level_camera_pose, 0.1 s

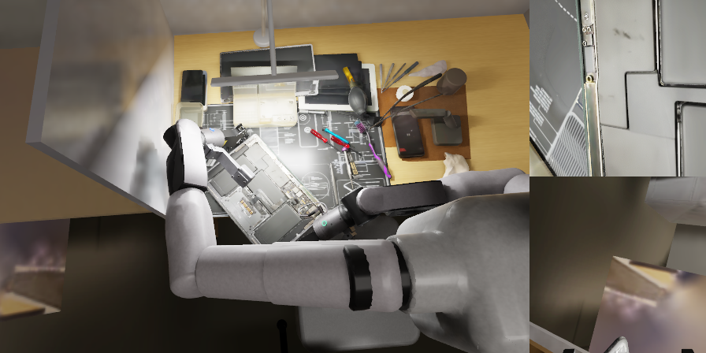R 39 869 42, -70 60 -38, -53 -80 -27, 70. L -59 889 398, 49 77 41, -60 64 -48, 0. Camera 899, 0 96 29, 100 0 0
R510717260430560462447420473070 L485722349549577541440564452000

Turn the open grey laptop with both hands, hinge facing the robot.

R508717262426558465448418475070 L488722349552576538438564455000
